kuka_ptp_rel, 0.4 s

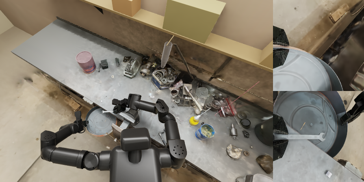R joints -75 -4 96 -67 -52 31 28, 460 200 13, 0 63 -77, 100 0 0, 12. L joints 83 101 36 -96 110 9 19, 392 497 -81, 43 8 -90, 18 -98 0, 4. Camera -48 -15 1302, 49 -1 -87, -4 -100 -1

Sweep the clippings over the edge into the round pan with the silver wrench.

R: PTP_REL {A1 -0.45, A2 -1.14, A3 -2.53, A4 -2.92, A5 -3.51, A6 4.89, A7 -5.53}
R: GRIP(0.0)
L: GRIP(0.0)
